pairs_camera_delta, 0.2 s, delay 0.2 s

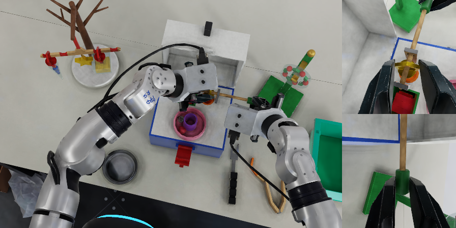R 182 -25 866, -17 -46 87, 17 -89 -43, 13. L 82 -51 860, 72 5 69, 9 98 -16, 26. Camera 946, 0 -31 -95

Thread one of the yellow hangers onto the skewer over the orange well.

R: position x=-4 y=-3 z=-2 rotation rx=+0.4 ry=+0.2 rz=-0.7 grip=-13 | L: rotation rx=+0.0 ry=-0.1 rz=+0.0 grip=-26
